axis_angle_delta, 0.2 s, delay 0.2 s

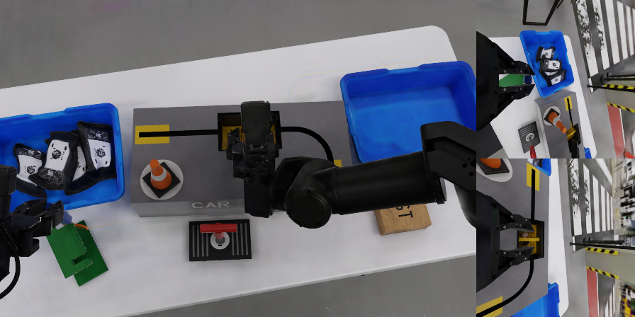R 562 -23 152, 70 -8 -71, -11 -99 0, 42. L 450 376 207, 54 -19 -82, -32 -95 0, 24. Camera 139 71 1118, 36 -6 -93, -16 -99 0

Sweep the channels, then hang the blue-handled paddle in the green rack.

right position: 0.0 0.0 0.0; rotation: -0.51 0.41 -0.76 0.1; gripper: 4.3
left position: -0.5 1.3 -0.5; rotation: 0.69 0.19 0.70 0.3; gripper: 0.0
